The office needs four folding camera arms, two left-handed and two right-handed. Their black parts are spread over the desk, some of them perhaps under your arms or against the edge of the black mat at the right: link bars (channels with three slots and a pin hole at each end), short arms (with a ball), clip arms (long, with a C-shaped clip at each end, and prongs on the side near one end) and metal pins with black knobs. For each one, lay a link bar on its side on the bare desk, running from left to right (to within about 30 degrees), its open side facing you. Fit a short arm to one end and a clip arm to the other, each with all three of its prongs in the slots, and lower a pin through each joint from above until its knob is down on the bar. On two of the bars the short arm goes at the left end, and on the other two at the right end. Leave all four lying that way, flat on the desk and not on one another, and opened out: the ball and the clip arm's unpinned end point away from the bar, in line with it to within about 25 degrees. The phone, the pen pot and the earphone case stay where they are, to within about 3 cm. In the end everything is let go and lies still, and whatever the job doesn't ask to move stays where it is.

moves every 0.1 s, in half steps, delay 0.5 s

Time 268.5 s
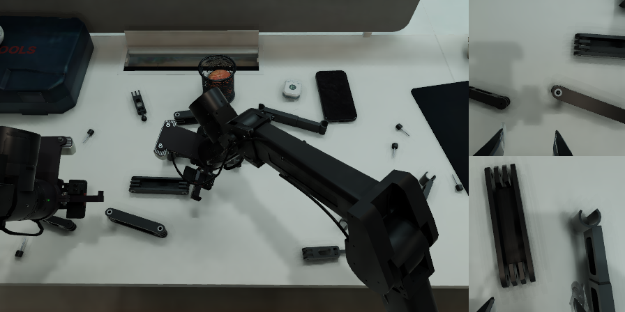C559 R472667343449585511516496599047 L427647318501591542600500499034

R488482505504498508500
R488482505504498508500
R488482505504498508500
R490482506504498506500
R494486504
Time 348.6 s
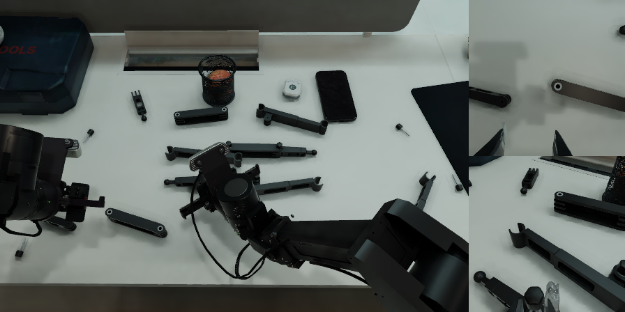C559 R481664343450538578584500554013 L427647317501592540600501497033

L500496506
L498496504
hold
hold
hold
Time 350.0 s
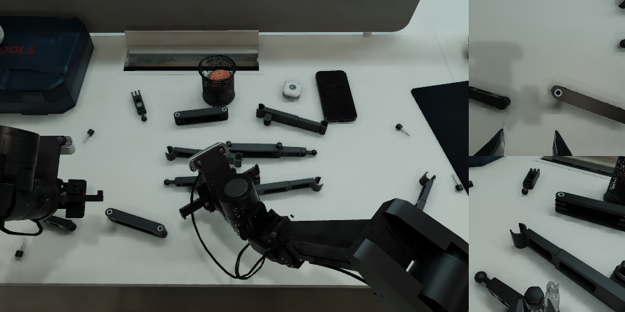C559 R481665343450537578584500554013 L427646318501591542600500499033

hold
R502504498
hold
hold
hold
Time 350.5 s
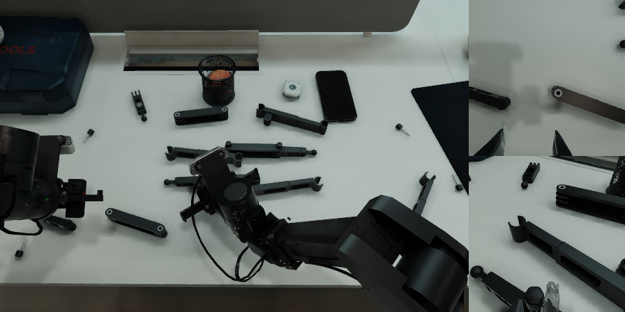C559 R481668343450537578584500554013 L427646318501591542600500499033

hold
R500510500
R500518500
R502522500
R502520500
R500510502
R502510500
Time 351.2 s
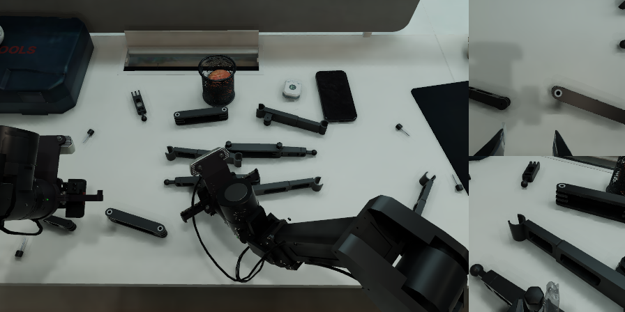C559 R481668343450537578584500554013 L427646318501591542600500499033

R504510500
R504510498
R504510498
R504510500
R504508498
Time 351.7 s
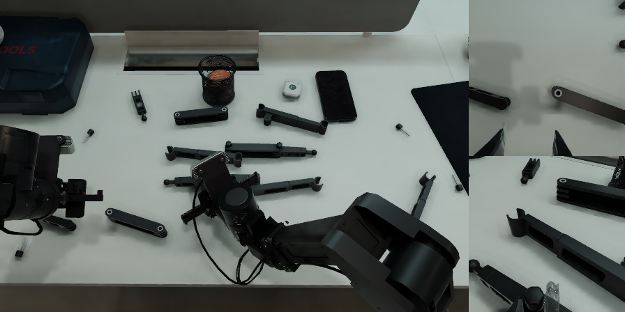C559 R481671343450536578584501554013 L427646318501591542600500499033

R502508498
R502508498
R502508498
R502508498
R502506498
R502506498
R502508498
R502506498
R502506498
R502506498
R502506498
R502506498
R502506500
R502506500
R502504498500500498514 L503500522500498500500
R500504498500500498512 L506498544500496500500
R500500498500500500509 L512498590502488500500
R502492502 L518500623504484500500
R504488496 L518508643506480500500
R508482490 L517514643506478502500
R515468477 L517524643506478502500
R519452469 L516530641506480500500
R494442466498492496500 L516540637506480500500
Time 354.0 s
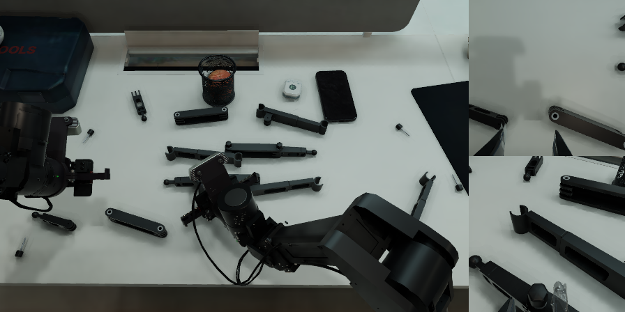C559 R480672343449537578583500555023 L429646334498591542600500505033

R471432469498482492500 L516544633506480500500
R447430468493470486506 L516550627506482500500
R434438465489462480506 L514552622506482500500
R430452459483458475507 L511554606504484502500
R430462455481456473500 L512554590502486502500
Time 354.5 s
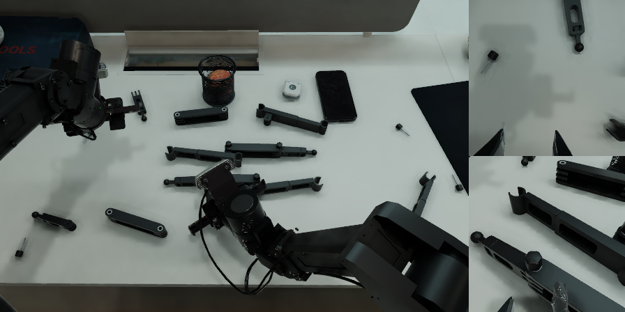C559 R485671336452546575583497556023 L433653369490589545598500521033

R428474451479454475500 L506538554500490502500
R426486449475452473500 L503524524500494500500
R430490451477456479500 L498506506
R436492455479460483500
R453488474488474495500
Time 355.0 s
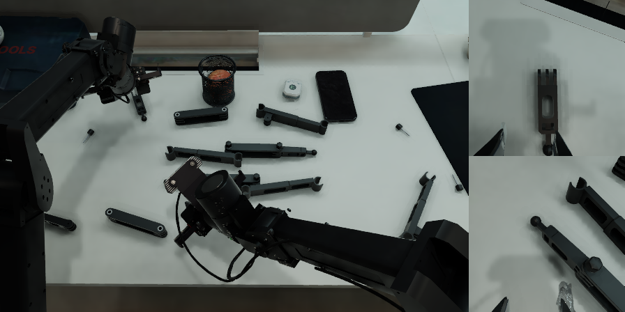C559 R474665326448569550562491578031 L437666399484587548594499533033

R468480491498486504500
R474470507504494510500
R473466513509498514500
R473466513509498516500
R471466513509498516500
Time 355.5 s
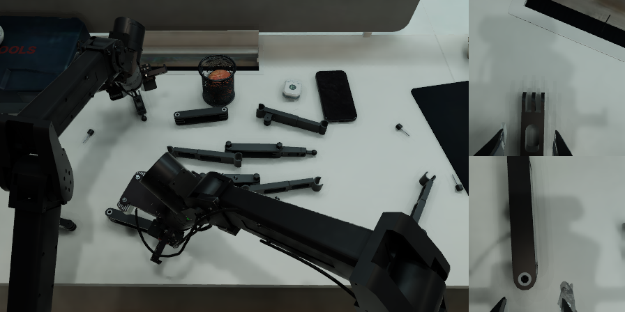C559 R463669313457589515534501594031 L438669402483587547594499535033

R471466513509500516500
R476470511507500514500
R484478507504500510500
R490486504502500506500
R494492502
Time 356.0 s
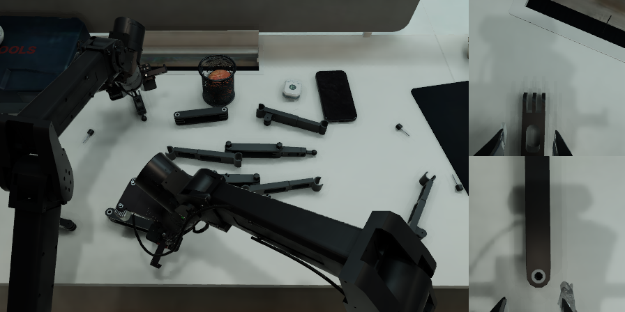C559 R462669313457590513532501595031 L437669402483587547594499535033

R498496500
hold
hold
hold
hold
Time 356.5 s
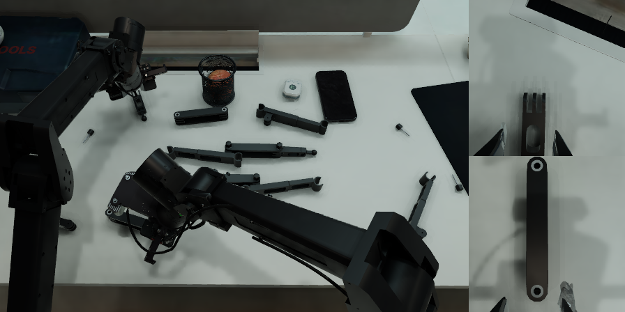C559 R460666314453587516532500595031 L437669402483587547594499535033

R498510500 L500510504
R496520502 L498520506
R490542502 L496538510500498500500
R486564505500500498500 L495552512
R488568503 L494552510
R490556504 L494542506
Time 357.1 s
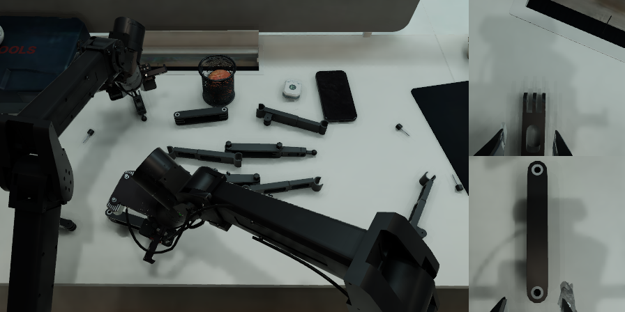C559 R459666315452586516532500595031 L437669402483587547594499535033

R492534506 L498520506
R496522504 L500510504
R500514502500502496468 L502506500498500500467
R502512502500502496468 L502502500500500500467
R504510502500502496481 L500502498498500500480
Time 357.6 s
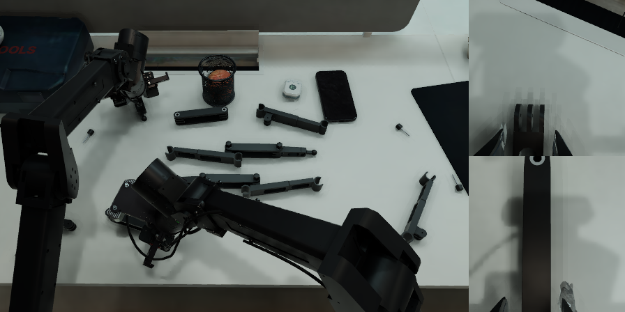C559 R456676315451586516531500595031 L437679404482587547593499536033

R504510502500502498481 L500502498498500500480
R504510502500502498481 L500502498498500500480
R504510502
R504510502
R504510500
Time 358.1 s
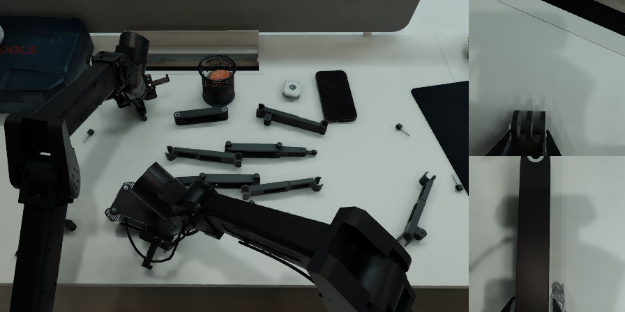C559 R456677315451586516531500595019 L437680405482586547593499536021

R504508500
R504508500
R504508500
R504508500
R504506500
R504506500
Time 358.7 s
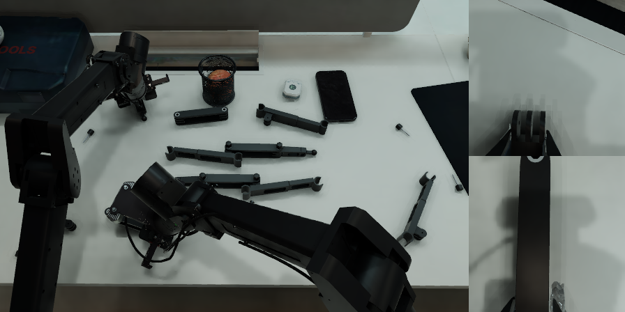C559 R455677316451586516532500595019 L437680405482587546593500536021

R504506500
R504506500
R504506500
R504506500
R504506500
R504506500
R504506500
R504504500
R504490500 L500486498
R504476500 L500470498
R510448500 L500444500
R512420501 L502424504
R548412508500488500490 L500438502
R581412516502480502490 L500462498
R615438517502472502490 L500484496
R631462518500468504490 L500484502
R631484514500466508490 L500486504
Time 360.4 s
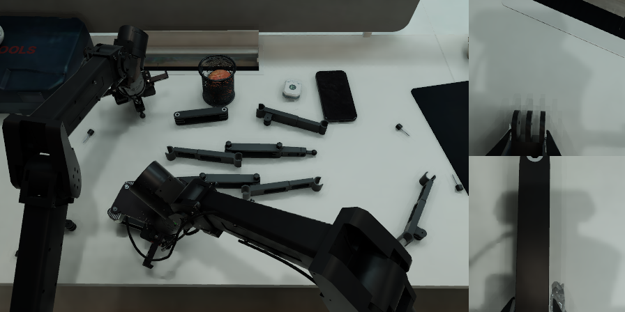C559 R459675315456589515533500595019 L437673405482587546593500536021

R625496514503466514490 L502488504
R613508515507468516490 L502486504
R597514514509470520490 L500486506
R552510510509478518490 L500488504
R514502507507484516490 L500488504
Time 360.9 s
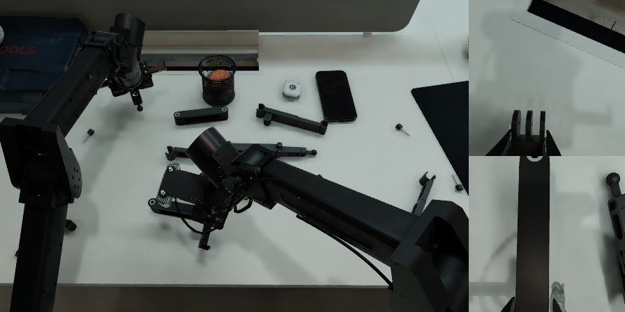C559 R488667320457590506517501598019 L436670404482588545593501536021

R486502505507488516490 L500492504
R486514505505494512490
R486508505502496510490
R490502506504498506490
R494502504
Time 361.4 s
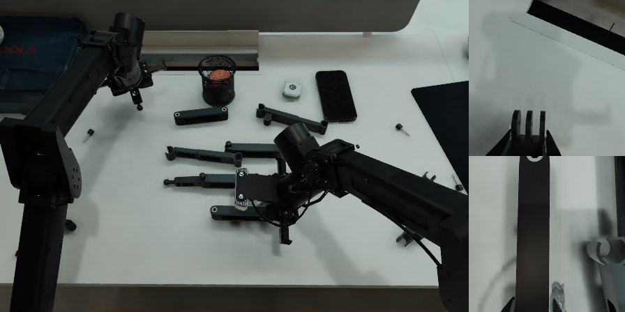C559 R511675322453588500502501600019 L437669404482587546593500536021

R496502504
hold
hold
hold
R498502502502498500515 L518494493504500500490
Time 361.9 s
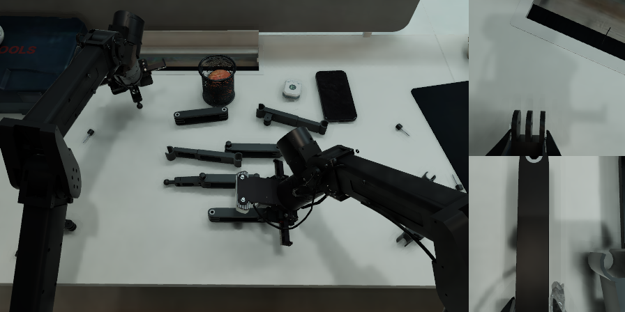C559 R509677322448585500500500600019 L437668405482587546593500536021

R500502502502500500515 L533484486510498498490
R500500500502500500512 L571462475522494493490
R490482504502498506500 L601442467532490489490
R496462504502498506500 L622436458537488482490
R502446502 L626442454539484478490
R517426511494508508500 L624450450539484472490
R529416523489518513500 L624454450539484468490
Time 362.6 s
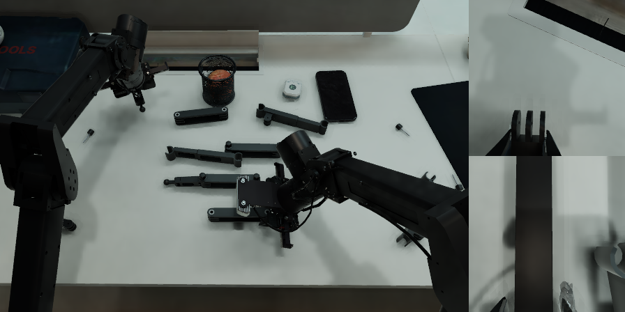C559 R511680322450587499500501600033 L442667401483586549593497538021

R546408552477540523500 L626460450538484464490
R553408570465554532500 L626464448538484460490
R562418587458564538496 L628476446534486454490
R564430589452568544500 L628482448532486451490
R562448591452564546500 L628488446528488449490
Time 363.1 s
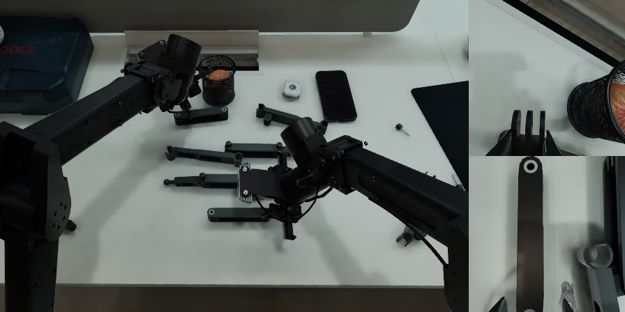C559 R513667325446584502504501600033 L473655388492571569587471540021

R560460593456560548500 L628496446526488447490
R539478560468540536500 L594508458518490457490
R515486529483522521500 L563508471513492467490
R496488508495506512500 L524502491507494482490
R496490504498502508500 L502502502504494494490
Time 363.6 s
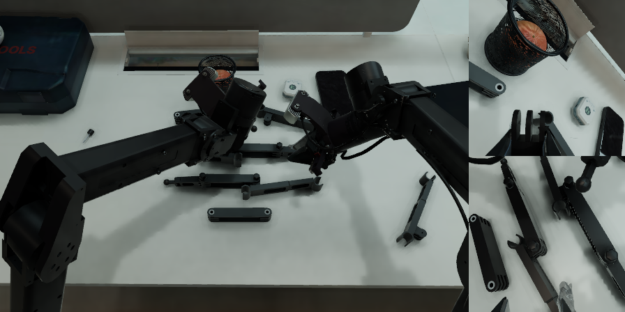C559 R528649348428568513547535581030 L506650374507552585567434534021

R498492502 L496504502
R500494502 L496504500
R498494500
R498494500
R500496500
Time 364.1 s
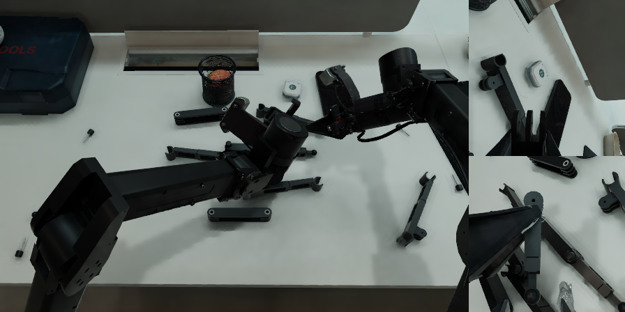C559 R534648356421559518555553564030 L520651367515542589549418530021

hold
hold
hold
hold
hold
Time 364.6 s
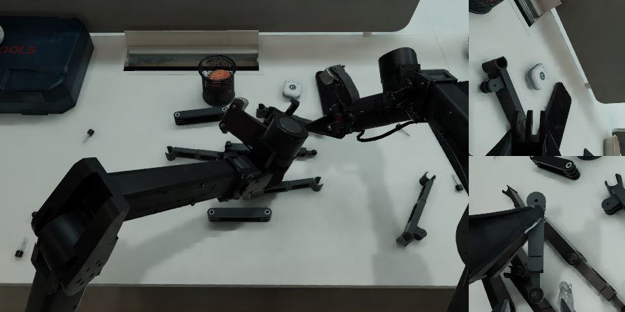C559 R534647356420558518554554565030 L520651367513542590549418531021

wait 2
R490506502
R482512505
R470526507
R458538510
R464534510
R476526509
R490516506500502496470
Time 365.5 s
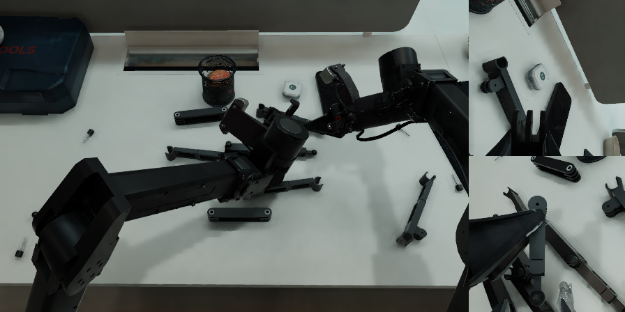C559 R533647357420557519553554565030 L520651367513542590549418530021

R498512504498502496470
R500510502498502496484
R500506500500502498487
R500506500500500498487
R500506500500500498487
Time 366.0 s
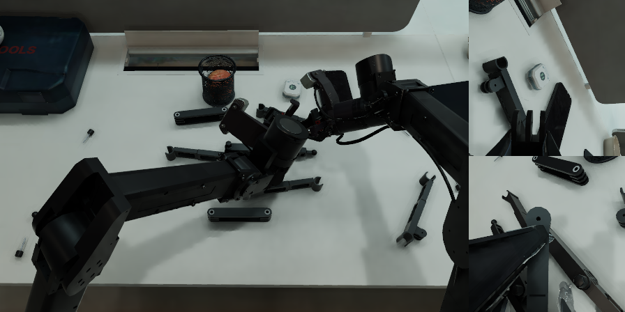C559 R525652359419556518553555565016 L520651367513542590549418531021

R502504500
R500504500
R500504500
R502504500
R502504500
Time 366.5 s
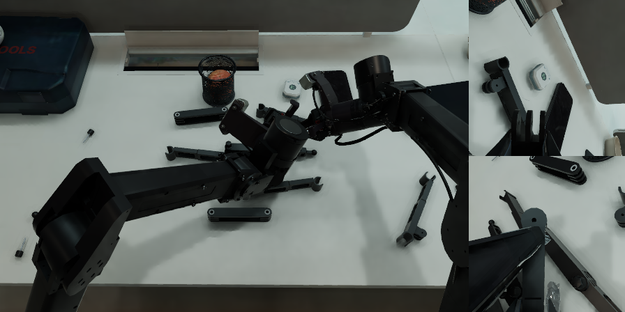C559 R525653359419557518553556564014 L520652367513542590549419531021

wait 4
L502498502502500498517
L502498502502500498517
L502498502502500498513
R498494498
R498494498 L498504498
R498494498 L498504498
R498494498 L498504500
R498494500 L498500496
L498496494
L495486470
